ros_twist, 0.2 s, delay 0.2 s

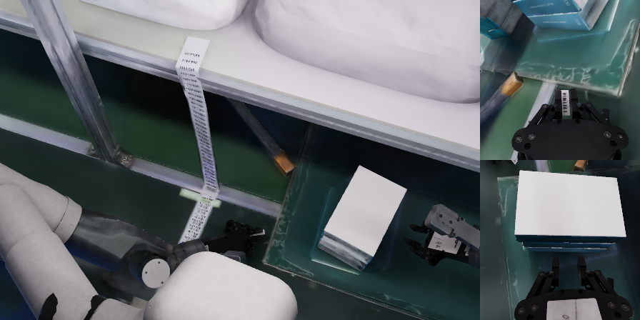R 411 -241 153, 19 71 -67, 98 -12 15, 23. L 333 59 35, 68 -65 -34, -70 -42 -58, 10. Camera -62 -63 1279, 40 16 -90, 38 -93 0

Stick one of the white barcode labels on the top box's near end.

right_twist: {linear: {x: 0.000, y: 0.000, z: 0.000}, angular: {x: 0.00, y: 0.00, z: 0.00}}
right_gripper: {position: 0.024}
left_twist: {linear: {x: -0.022, y: -0.249, z: 0.105}, angular: {x: 0.33, y: -1.29, z: -0.84}}
left_gripper: {position: 0.000}
